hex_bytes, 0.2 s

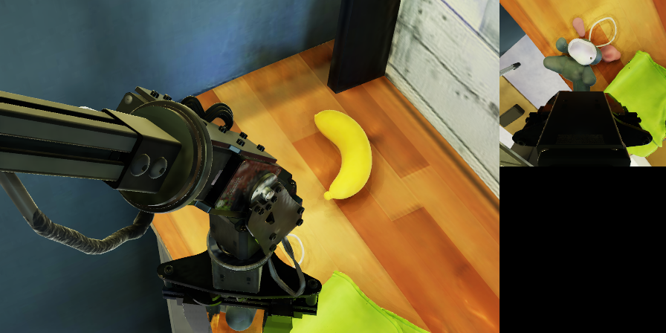R -6 495 260, 0 100 0, 99 0 -13, 31. Camera 529, 0 79 62, 100 0 0

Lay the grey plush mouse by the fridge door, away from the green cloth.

8177EF7FF800800800A0C
